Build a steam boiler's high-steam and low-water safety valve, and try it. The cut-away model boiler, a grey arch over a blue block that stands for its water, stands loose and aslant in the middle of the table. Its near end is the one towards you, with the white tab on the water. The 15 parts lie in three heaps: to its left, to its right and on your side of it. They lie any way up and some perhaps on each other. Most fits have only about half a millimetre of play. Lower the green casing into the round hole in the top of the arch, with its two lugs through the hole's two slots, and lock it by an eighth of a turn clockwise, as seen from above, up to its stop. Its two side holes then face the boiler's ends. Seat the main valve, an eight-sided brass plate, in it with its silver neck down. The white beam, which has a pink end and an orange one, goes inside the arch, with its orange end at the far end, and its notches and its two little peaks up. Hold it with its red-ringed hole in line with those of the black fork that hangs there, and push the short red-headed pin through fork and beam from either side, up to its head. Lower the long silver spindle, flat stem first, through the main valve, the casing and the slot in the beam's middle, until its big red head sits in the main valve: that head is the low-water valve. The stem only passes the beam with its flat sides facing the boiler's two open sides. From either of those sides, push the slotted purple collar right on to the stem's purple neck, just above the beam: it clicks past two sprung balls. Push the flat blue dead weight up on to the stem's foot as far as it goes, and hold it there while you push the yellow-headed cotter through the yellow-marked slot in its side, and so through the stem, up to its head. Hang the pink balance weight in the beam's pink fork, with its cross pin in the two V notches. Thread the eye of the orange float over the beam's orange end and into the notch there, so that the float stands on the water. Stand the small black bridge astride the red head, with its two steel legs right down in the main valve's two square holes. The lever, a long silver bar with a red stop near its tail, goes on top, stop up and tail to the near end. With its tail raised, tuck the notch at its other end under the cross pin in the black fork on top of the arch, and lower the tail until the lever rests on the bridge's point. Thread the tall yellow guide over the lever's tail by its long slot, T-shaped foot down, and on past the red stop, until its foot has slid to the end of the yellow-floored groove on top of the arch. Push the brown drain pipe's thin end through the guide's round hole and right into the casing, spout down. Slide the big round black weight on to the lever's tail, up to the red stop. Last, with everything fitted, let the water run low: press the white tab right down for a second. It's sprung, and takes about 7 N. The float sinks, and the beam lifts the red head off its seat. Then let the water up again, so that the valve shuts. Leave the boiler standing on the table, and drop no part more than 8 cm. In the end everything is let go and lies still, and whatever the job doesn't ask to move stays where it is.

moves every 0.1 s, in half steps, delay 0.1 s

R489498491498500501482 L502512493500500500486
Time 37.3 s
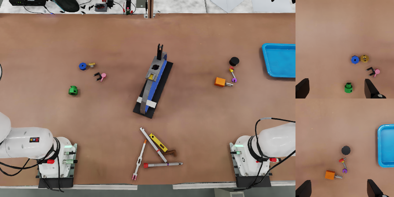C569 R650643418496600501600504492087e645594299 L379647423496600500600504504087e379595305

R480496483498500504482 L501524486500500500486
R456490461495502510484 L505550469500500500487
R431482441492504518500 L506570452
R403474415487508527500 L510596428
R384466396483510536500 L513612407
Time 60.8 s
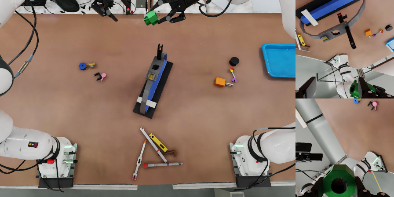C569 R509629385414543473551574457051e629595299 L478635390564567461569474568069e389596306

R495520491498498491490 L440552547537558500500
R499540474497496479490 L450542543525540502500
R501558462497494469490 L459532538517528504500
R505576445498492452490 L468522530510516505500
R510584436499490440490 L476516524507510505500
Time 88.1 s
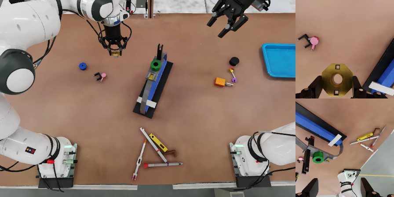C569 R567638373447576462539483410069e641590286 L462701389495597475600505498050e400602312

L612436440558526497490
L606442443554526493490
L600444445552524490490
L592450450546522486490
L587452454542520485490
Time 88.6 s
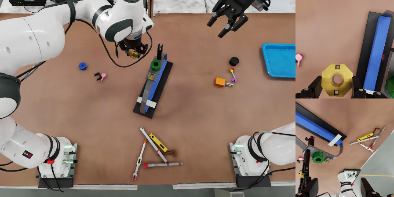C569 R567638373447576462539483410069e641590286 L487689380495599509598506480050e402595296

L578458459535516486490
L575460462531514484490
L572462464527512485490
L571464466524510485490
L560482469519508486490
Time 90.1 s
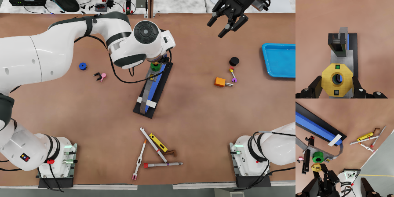C569 R567638373447576462539483410069e641590286 L512684369511593535593503464050e403593289

hold
L496500498
L494496500
L494492500
L494492500
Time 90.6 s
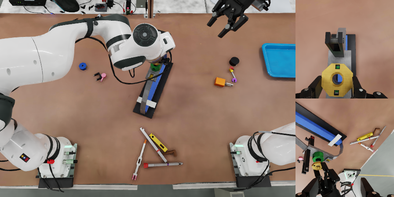C569 R567638373447576462539483410069e641590286 L513685369513593536593501464050e403593289

L496494498
L496496498
hold
hold
hold
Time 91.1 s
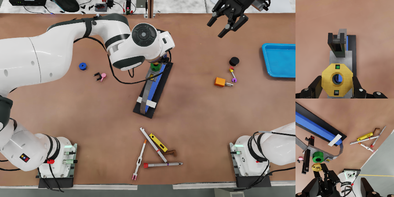C569 R567638373447576462539483410069e641590286 L512683369513592537593501464050e403592288

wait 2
L500506500
L500512500
L503518500499498498490
L503520500
L505522503
L507524502
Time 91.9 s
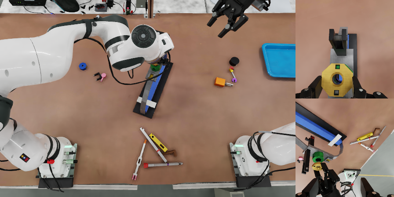C569 R567638373447576462539483410069e641590286 L512685368512592536594501465050e403592288

L508518503
L511514504
L511510504
L512508505
L512508505
L512508505
L511508504
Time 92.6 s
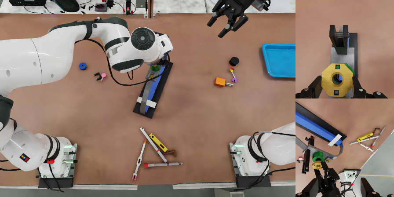C569 R567638373447576462539483410069e641590286 L511687368512592536594501465050e403592288

L510506505
L508504503
L505500503
L505498503
L505498503
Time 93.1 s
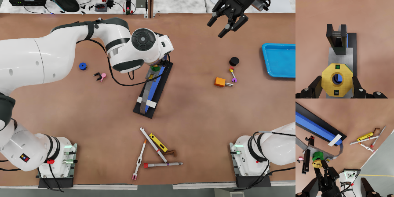C569 R567638373447576462539483410069e641590286 L512688368513592536594501465050e403593289

L503498503
hold
hold
hold
hold
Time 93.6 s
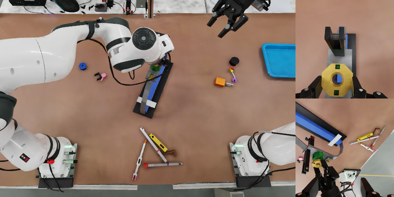C569 R567638373447576462539483410069e641590286 L513688369513592536594500465050e404593289

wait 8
L497504497
L497508497
L497508497
L497508497
L497508497
L497508497
L497508497
L497508497
L497506497
hold
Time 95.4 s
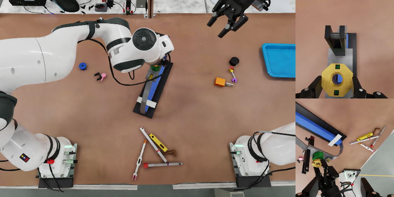C569 R567638373447576462539483410069e641590286 L512689369513592536594501465050e404593289

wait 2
L500506500
L500510500
L500514500
L500520500
L500522500
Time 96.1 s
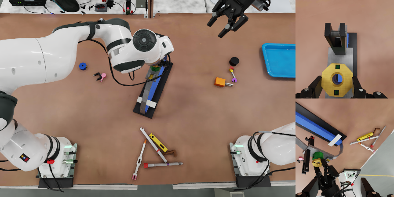C569 R567638373447576462539483410069e641590286 L512690369512592536594501465050e404593290

L500524500
L500518500
L500512500
L500506500
L500506500
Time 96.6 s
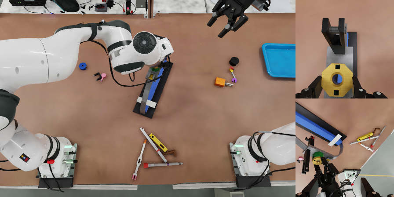C569 R567638373447576462539483410069e641590286 L512692369513592536594501465050e404594290

L500506500
L500506500
L500506500
L499506498
L499502498500500500534
L500500500500500500534
L500500500500500500534
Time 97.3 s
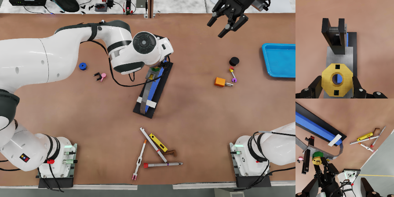C569 R568638373447576462539483410069e641590286 L512692369513592536594501465054e404594290

L500498500500500500526
R494510490500498500464 L503486497500500500515
R487520482502496499464 L502474493
R472542461502492496466 L498452486
R457560444506486495482 L495430478
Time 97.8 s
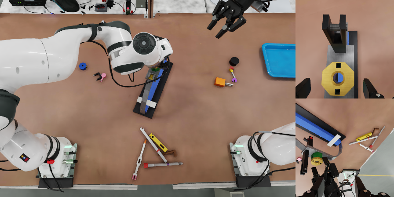C569 R567639372448576461540481410044e641590286 L512693368512592536594501465084e404593290

R441582422512478492500 L473408478491492502500
R429598405515472493500 L453398480482484507500
R426608395519464491500 L422404498465476509500
R426610392521458490500 L402414521453472506500
R428610395523454493500 L393430542441474498500
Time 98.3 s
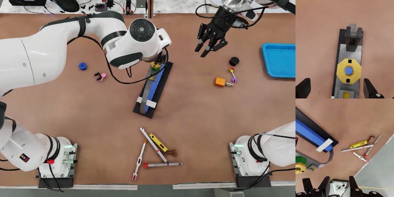C569 R555655356460581458552482416033e640590281 L505680367507595531597501475084e400591286

R428608398523450496500 L396444550434478491500
R431606401523448499500 L407452548432486479485
R431606404523446502500 L420454542433494471485
R429604405521446503500 L433454542436502460486
R427606407521444506500 L439452542443508452500
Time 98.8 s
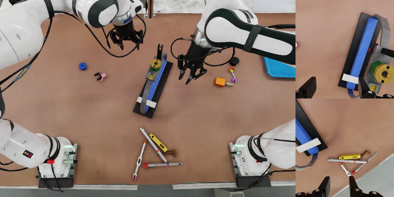C569 R541676335477588459574489434033e637589277 L481671378511599495599489494069e396591290

R423608408518446508500 L442444550450514442500
R419612409515446508500 L444434554456518437500
R416616409511452509500 L453418559468522435500
R413618408508456509500 L464404563475522434500
R412618410505468506500 L487398559484522442500
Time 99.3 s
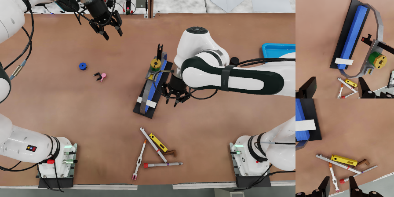C569 R528695315487592463592497460033e631590277 L464664389539586469591458498069e391594301

R410618408502480506500 L502398554490522448500
R408618405501488504500 L516412539494518460500
R408618402498494504500 L522426529497516469500
R405618399 L523444514498514476500
R404618398 L522454504499514480500
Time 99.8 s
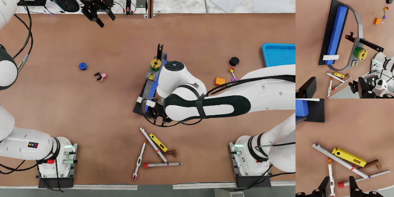C569 R515717297489593464596501472033e619594283 L460654398553576462581441497069e388599311

R405616399 L520460499500512482500
R404612404494504500500 L517462496500512482500
R418600423 L519464494500510482500
R428592441 L518464493498510483500
R446572465 L513472497500508487500
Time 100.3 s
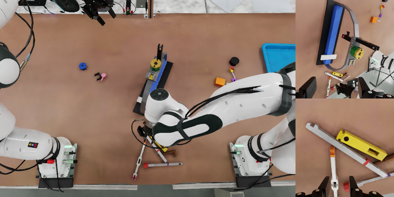C569 R503736278489592463596500471033e604601288 L461651398555574460579438495069e388600313

R460554481 L507482499501506492500
R469532492 L504490502500504494500
R475518498 L503498500
R477510498
R480508499
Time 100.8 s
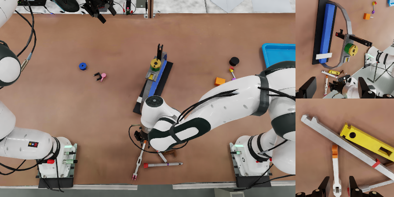C569 R499743275489592462596500471033e597606290 L462648398557571459575434492069e388601314

R482510497
R482510497
R485512497
R486512499
R493510501
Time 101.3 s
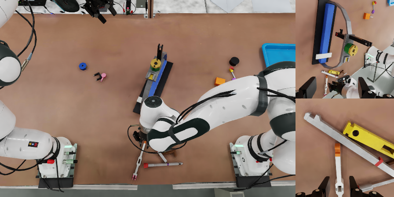C569 R497743274488592462596500470033e596607290 L463649398557571458575434492069e388601314

R497506503
R501500504
R503496503
R503496503
R503496500
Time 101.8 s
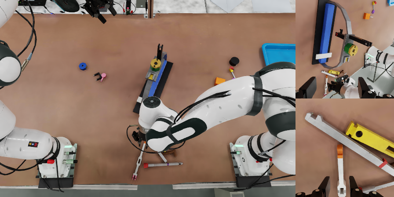C569 R496745275488592462595500470033e595608291 L463648398557571458575434492069e388601314

R503496500
R504496499
R503496500
R504496502
R504496502
R504496502
R503496500
R503496500
R504496499
R504498499
R504498499
R506500498
R507500499
R507500499
R506500500
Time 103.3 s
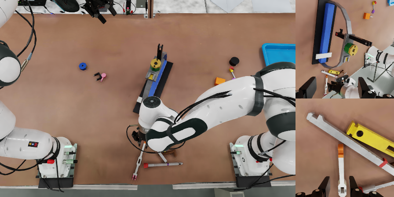C569 R496744275488592463595500470033e595608290 L463648398557571458575434492069e388601314

hold
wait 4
R498508494
R495518491
R493530485
R490540482
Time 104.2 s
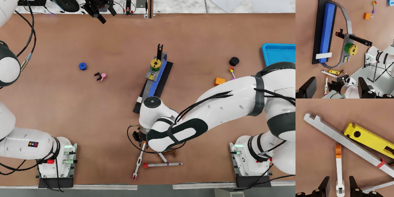C569 R497745274489592463596500470033e595608290 L462648398557571458575435492069e388600314

R484550482
R480556483
R478556484
R477552486
R477546488
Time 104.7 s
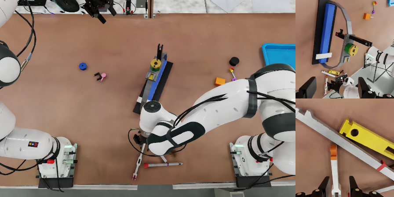C569 R498750271490592463596499471033e593610290 L462648398557571459575435492069e388600314

R474542491
R472536492
R471532494
R472528495
R472526495
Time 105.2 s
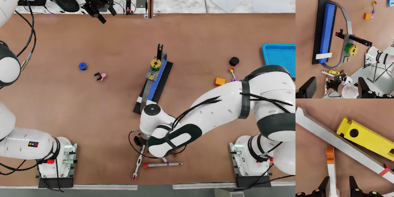C569 R498754270490592463596499471033e590612291 L462648398557571459575435492069e388600314

R473522497
R475522498
R475522498
R475522498
R477520498
R483516499
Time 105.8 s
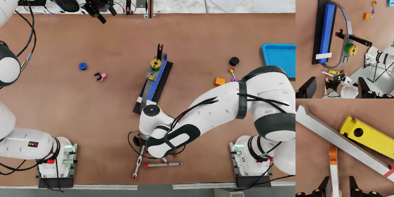C569 R497756269489592463596500471033e589613291 L463648398557571459575435492069e388600314

R490508501
R496500501
R501494502
R503492500
R506492500
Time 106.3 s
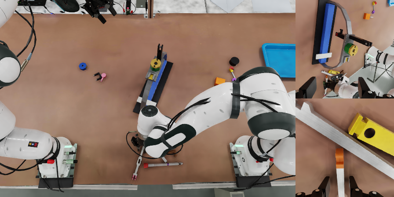C569 R494758269488592462595500470033e587616292 L463648398557571459575435492069e388600314

R507492499
R507492499
R507492499
R507492499
R507494499
R507496499
R510498499
R509500498
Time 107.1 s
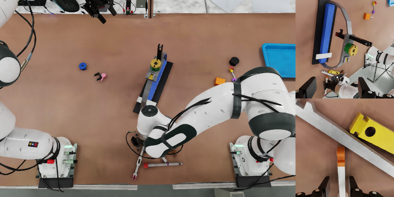C569 R494757269488592463595500470033e587615292 L462648398557571459575435492069e388600314

R507500499
hold
hold
hold
hold
R498500501501500502466
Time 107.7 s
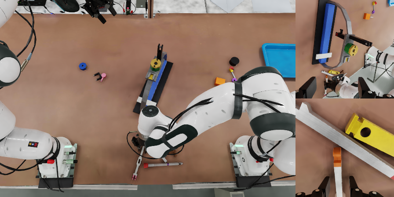C569 R495757269488592463595500470033e588615291 L462648398557571459575435492069e388600314

R498500501501500502466
R498500501501500502468
R498500501501500502484
R498500501501500502489
R498500501501500502489
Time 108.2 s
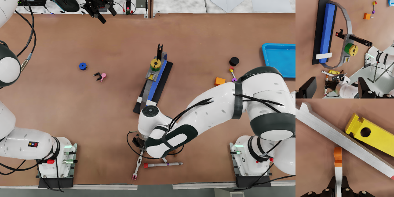C569 R495757269488592463595500470011e588615291 L462649398557571459575435492069e388600314

R498500501501500502489
hold
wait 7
R499486498
R500470500
R501442504498500501490
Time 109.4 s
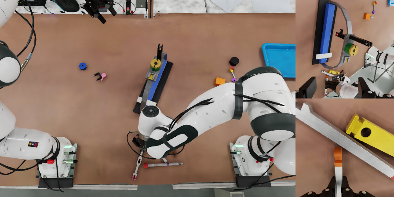C569 R495757269487592463595501470011e588614291 L462649398557571459575435492069e388600314

R504418510498500504490
R513392534495500510490
R523374554495502515490
R530362577491502523490
R536356591489500530490
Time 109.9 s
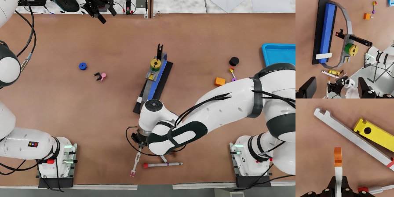C569 R494742275481592465595508470011e596607289 L462649398557571459575435492069e388600314

R537354598490500538490
R537354598490500540490
R533354596491500545490 L506494489500500500471
R528354594492500546490 L511488480500500500471
R526352594494500548490 L523476454500498500472
